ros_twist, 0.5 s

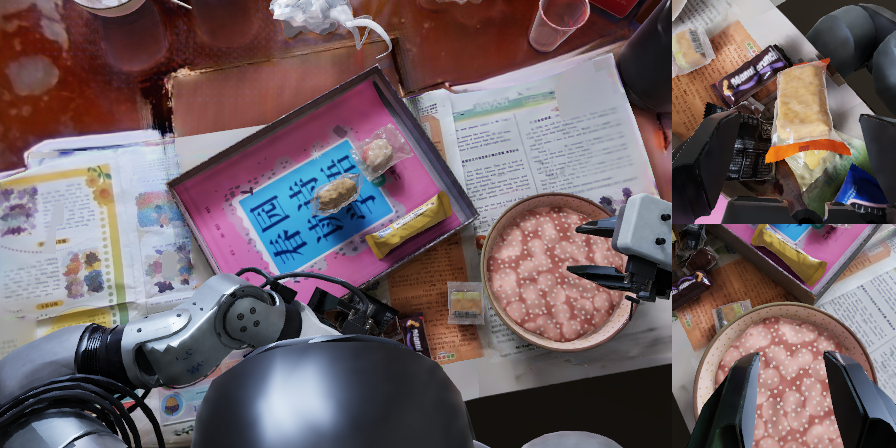R 192 -242 152, 25 62 -75, 92 -39 -1, 35. L 100 -11 79, -32 -62 -71, -85 52 -7, 69. Camera 111 7 713, 21 -1 -98, -6 -100 0

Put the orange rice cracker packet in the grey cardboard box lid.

right_twist: {linear: {x: 0.000, y: 0.000, z: 0.000}, angular: {x: 0.00, y: 0.00, z: 0.00}}
right_gripper: {position: 0.035}
left_twist: {linear: {x: -0.017, y: -0.045, z: -0.057}, angular: {x: 0.70, y: -0.10, z: -0.25}}
left_gripper: {position: 0.062}
